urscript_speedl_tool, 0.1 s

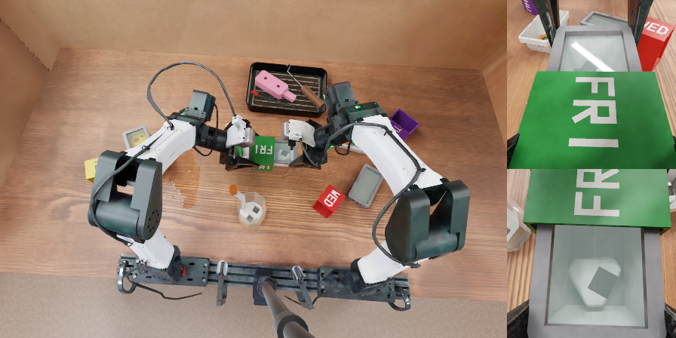R 120 708 327, -60 80 4, 5 -1 100, 70. L 16 716 333, 89 45 -6, -7 1 -100, 81. Camera 858, 1 93 37, 100 -1 0

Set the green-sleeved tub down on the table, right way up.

speedl(in_tool([0.004, 0.000, -0.001, -0.07, -0.03, 0.01]), a=5) # right
rq_move(175) # right
speedl(in_tool([0.013, 0.000, 0.023, 0.01, -0.04, -0.04]), a=5) # left
rq_move(148) # left
